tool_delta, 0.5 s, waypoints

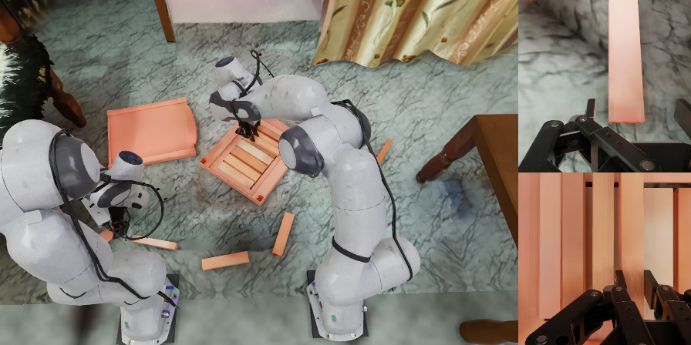R -3 1056 701, 28 94 -20, -57 0 -82, 22. L -506 1086 331, -43 82 -38, -67 0 75, 80. Camera 1114, 1 89 46, 100 -2 0

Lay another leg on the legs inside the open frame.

R501499499500500499478 L499495501499500501501
